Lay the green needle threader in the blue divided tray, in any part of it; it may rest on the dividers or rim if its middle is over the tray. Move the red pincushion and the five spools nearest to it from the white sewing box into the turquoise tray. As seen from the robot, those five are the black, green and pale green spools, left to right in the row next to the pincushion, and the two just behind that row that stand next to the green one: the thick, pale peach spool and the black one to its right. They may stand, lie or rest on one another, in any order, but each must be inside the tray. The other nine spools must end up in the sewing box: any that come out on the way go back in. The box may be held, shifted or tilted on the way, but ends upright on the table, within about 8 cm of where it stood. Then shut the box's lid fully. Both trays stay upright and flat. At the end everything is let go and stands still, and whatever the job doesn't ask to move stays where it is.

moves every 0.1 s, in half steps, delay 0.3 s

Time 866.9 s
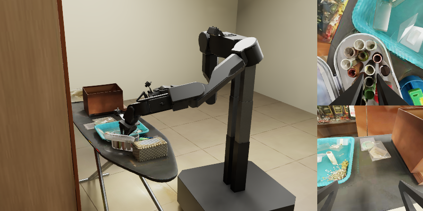C519 R472676751412536470468502595099e583674801 L458688655464592515555508583020e549620642

hold
hold
hold
L502502501500500500506
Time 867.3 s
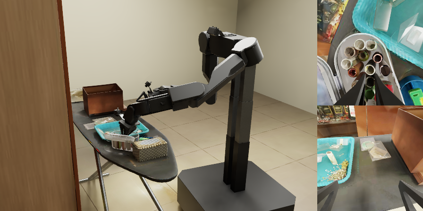C519 R472676751412536470468502595099e583674801 L458688655464592514555509583015e549620642

hold
hold
hold
hold
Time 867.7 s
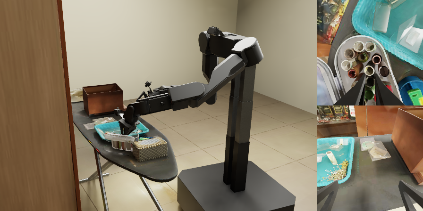C519 R472676751412536470468502595099e583674801 L458687656464592514556509583015e549620642

hold
L502488501
L502474501
L503454503502500507500
L506442500502498511500
L513436505500502517500
L511430510499504521500
L510422514500506523500
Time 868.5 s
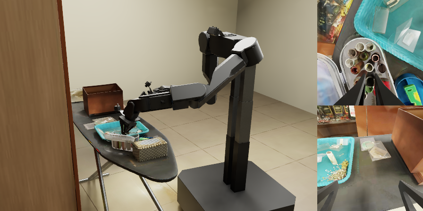C519 R472676751412536470468502595099e583674801 L459682656463592512555511583015e551621639

L511418510500504523500
L509432522501502522500
L506448541500504517500
L502478563501504509500
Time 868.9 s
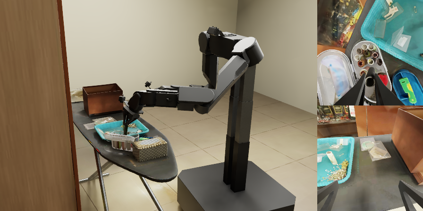C519 R472676751412536470468502595099e583674801 L461669657452587510554521581015e559625632

L496496573505504504500
L493506576506504500500
L494508581504504500500
L493508576504504501500
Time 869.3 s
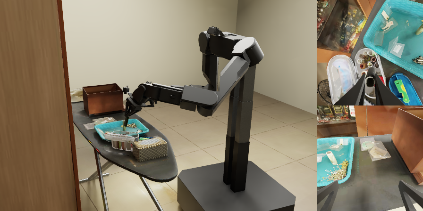C519 R472676751412536470468502595099e583674801 L462661663444582510552526581015e562628631

L496512573
L498514576e483524545
L494510579503504499500
L494508579509506499500
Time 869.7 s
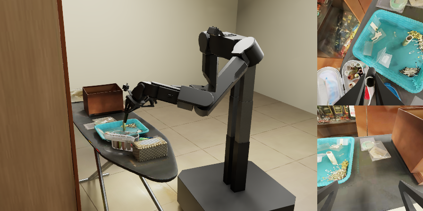C519 R472676751412536470468502595099e583674801 L460662677443581513553524581015e558631638

L491520565506502496500
L491540554501500492500
L495548549500502489500
L495560532500500483500
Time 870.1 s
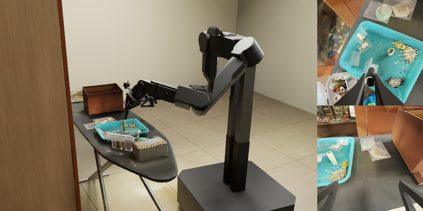C519 R472676751412536470468502595099e583674801 L459663692443581516555523580015e555634646

L492568510499498480500
L491568501499498480500
L491536497499498487500
L488518498499498491500
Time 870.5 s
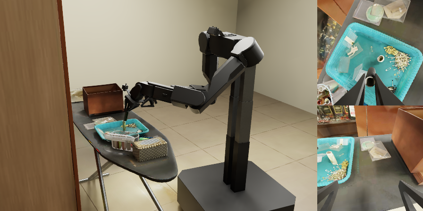C519 R472676751412536470468502595099e583674801 L458671700449584517558518580015e551635653

L485512501500500494500
L488518504500500494500
L491518501498498493500
L490508498
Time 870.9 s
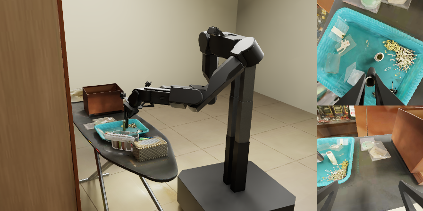C519 R472676751412536470468502595099e583674801 L457681700457589516559514580015e548634657

L490502498
L490502498
L492506499
L492508499
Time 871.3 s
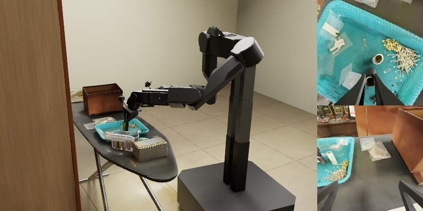C519 R472676751412536470468502595099e583674801 L457685701460590516559512580015e547633660

L494504500
L494500498
L494498498e490484498
L495498496e490484498
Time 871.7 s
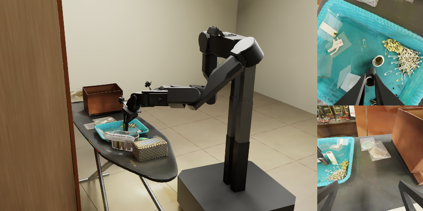C519 R472676751412536470468502595099e583674801 L457687701460590516559512580015e546633661

L495498492
L495496492
L494498487
L496498492
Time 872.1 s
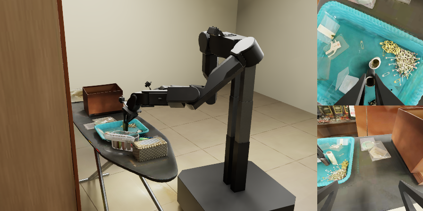C519 R472676751412536470468502595099e583674801 L457687703460590517560512579015e545632661

L497498497
hold
hold
L500498500501502498517
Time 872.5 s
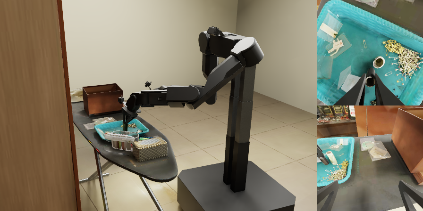C519 R472676751412536470468502595099e583674801 L456687701460590516559512580015e545631661

L500498500501502498517
L498498499500500500511
hold
hold
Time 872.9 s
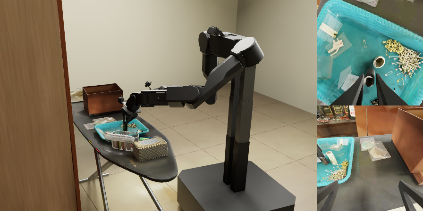C519 R472676751412536470468502595099e583674801 L456687701460590516559512580024e545631661

hold
L502482501501496503500
L504464501502492505500
L505446508508484514500
L511446500509472516500
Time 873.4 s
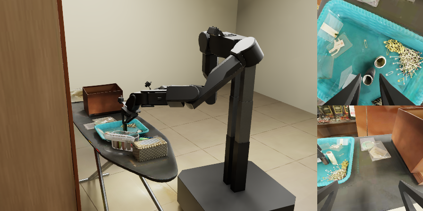C519 R472676751412536470468502595099e583674801 L456687701461591515558512580030e545631660

L521470491508470512495
L518480487510470508495
L513490471509468505494
L513498460508468503500
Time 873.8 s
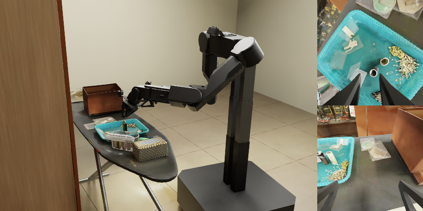C519 R472676751412536470468502595099e583674801 L456677699452587509543514589029e548634658

L515510454506466500500
L515514454506464500500
L516512457508464501500
L515510459508466501500
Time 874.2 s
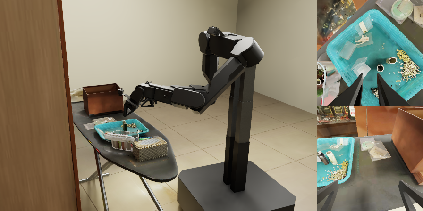C519 R472676751412536470468502595099e583674801 L457673693447585501520511597023e552639658

L515508461508466501500e511512498
L513508460508466501500e509508499
L513508460506468500500
L514510456506466500500
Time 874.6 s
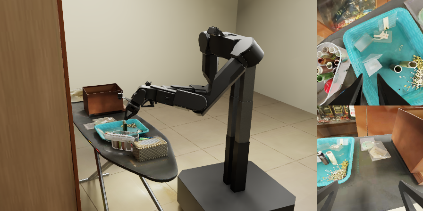C519 R472676751412536470468502595099e583674801 L458674683448585490493507600023e554642658

L514514456507464498500
L517520455508464496500
L515522461510464497500
L514518462509464499500
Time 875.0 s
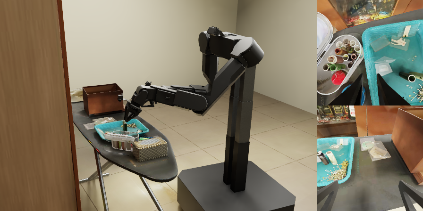C519 R472676751412536470468502595099e583674801 L460673674450584481469503595023e555642658

L512516462507466498500
L510514461507466498500e490492505
L511512459507464498500
L505502459504466500500
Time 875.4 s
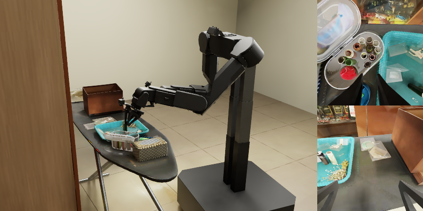C519 R472676751412536470468502595099e583674801 L462675664456586473445498583023e554643659

L498496478504480501500
L498510489504486495500
L500518487505484493500
L501520485505484491500
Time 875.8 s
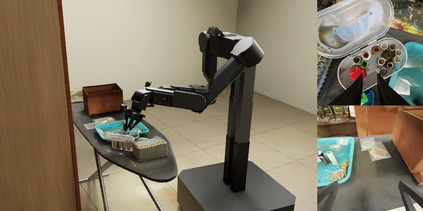C519 R472676751412536470468502595099e583674801 L464677656464587467427496568023e553641660

L503514492505488493500
L501514496505492493500
L499516502504496495500e487484500
L499516502504496495500e487482500
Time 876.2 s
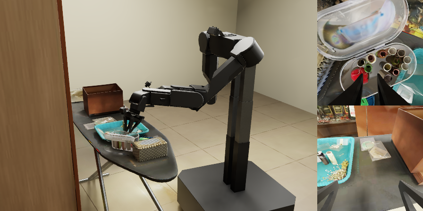C519 R472676751412536470468502595099e583674801 L465680653470589465421498561023e550639662

L499510491498496495500
L501514492500494494500
L501512503502496494500
L499506508
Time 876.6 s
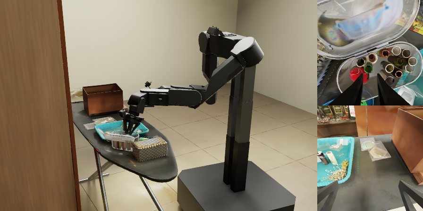C519 R472676751412536470468502595099e583674801 L465682653474590466418499558023e548636663

L498500506
L499498504
L499498504
L499498504
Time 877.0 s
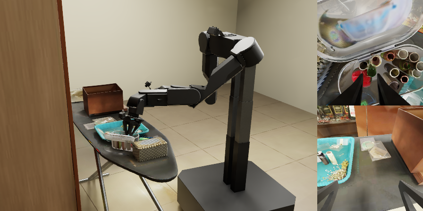C519 R472676751412536470468502595099e583674801 L465684652478591465417502556023e547635663

L499498504
L498498506
L496498505
L497498503
hold
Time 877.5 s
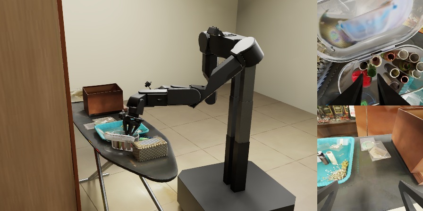C519 R472676751412536470468502595099e583674801 L465684652478591465417501556023e547635663

L503504499
L503504497
L503504499
L503504497
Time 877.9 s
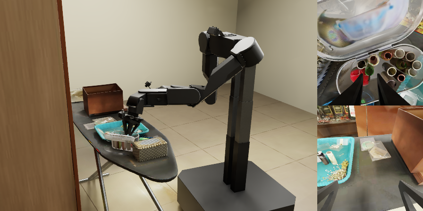C519 R472676751412536470468502595099e583674801 L464684652477591466417501556023e546634664

L503504499
L503504499
L503504499
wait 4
L500504500502502501500
L503508499503502499500
L503512499
L502516501503502497500
L504520500506502496500
L501516496
L500512496502502501500
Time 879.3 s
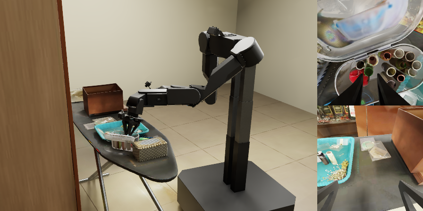C519 R472676751412536470468502595099e583674801 L464685652477592467418500557023e546634664

L499512497
L495510496501504503500e499494491
L499508497502502501495e499494491
L500498487494502500495
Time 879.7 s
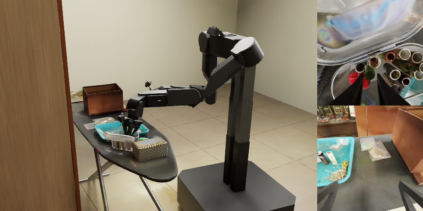C519 R472676751412536470468502595099e583674801 L464687652478592469419500558023e546635664

L500496487494500500492
L500496489496502500493
L500496489496502500494
L500496489496500500495
